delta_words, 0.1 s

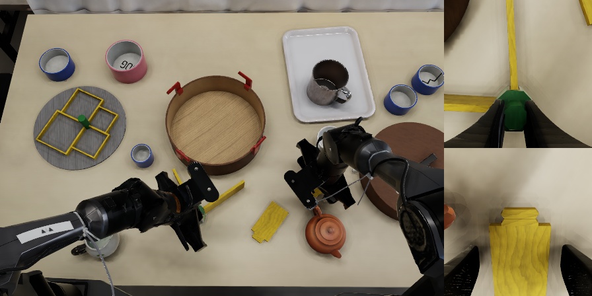R 198 837 251, 0 100 -1, -54 1 84, 67. L -67 789 178, 29 94 17, 50 0 -87, 18. Camera 849, -1 93 37, 100 1 0

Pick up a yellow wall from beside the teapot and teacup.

R right 1 down 5 near 1 tipaway 1 close 34 L right 0 close 17
